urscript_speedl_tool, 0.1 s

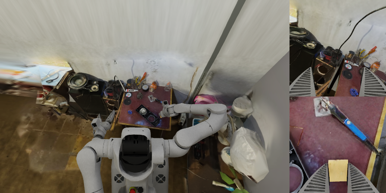R 175 1330 633, -10 93 35, 97 1 26, 46. L -292 1113 532, 3 39 92, 94 -33 11, 117. Camera 1349, 0 85 53, 100 -1 0

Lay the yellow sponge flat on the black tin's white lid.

speedl(in_tool([0.069, -0.009, -0.131, 0.00, 0.00, 0.00]), a=5) # right
rq_move(162) # right
speedl(in_tool([0.000, 0.000, 0.000, 0.00, 0.00, 0.00]), a=5) # left
rq_move(3) # left
